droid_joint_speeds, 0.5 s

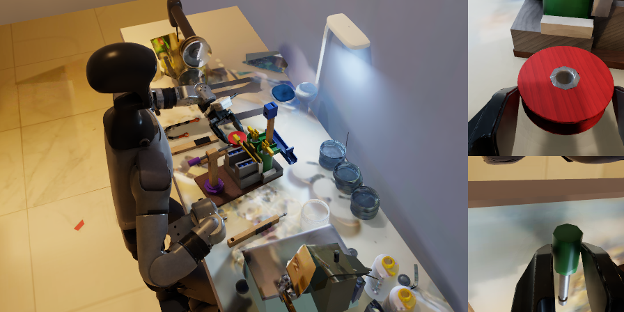R joints 8 -51 -1 -37 -39 -68 69, 103 -129 20, 8 37 -92, -12 92 36, 17. L joints -17 48 -9 16 -27 -1 -67, 282 137 34, 32 -86 -40, -94 -35 0, 53. Camera -43 -771 1028, 22 63 -75, 94 -33 0

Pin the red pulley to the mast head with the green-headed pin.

[-0.01, -0.13, -0.06, -0.08, 0.18, 0.09, 0.04, 1.00, -0.04, -0.09, -0.04, 0.21, 0.07, -0.16, -0.03, 0.84]
